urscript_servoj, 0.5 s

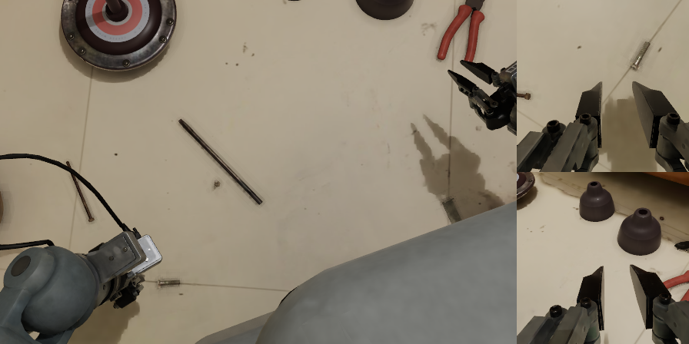R joints -52 8 -57 106 57 34 23, 310 -334 190, 79 25 -56, 31 -95 0, 24. L joints 80 -35 2 -113 16 41 45, 205 223 102, 5 -18 -98, -98 -22 -1, 25. Camera 108 58 1191, 16 -6 -99, -35 -94 0
servoj([-0.9022, 0.1463, -0.9966, 1.8458, 0.9899, 0.5891, 0.4057]) # right
rq_move(195) # right
servoj([1.3909, -0.6047, 0.0309, -1.9739, 0.2833, 0.7151, 0.7853]) # left
rq_move(192) # left

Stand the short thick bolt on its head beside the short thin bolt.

servoj([-0.9053, 0.1376, -0.9938, 1.8665, 1.0214, 0.5880, 0.4402]) # right
rq_move(194) # right
servoj([1.3458, -0.9601, 0.1263, -1.9223, 1.1770, 0.7397, 1.3327]) # left
rq_move(194) # left
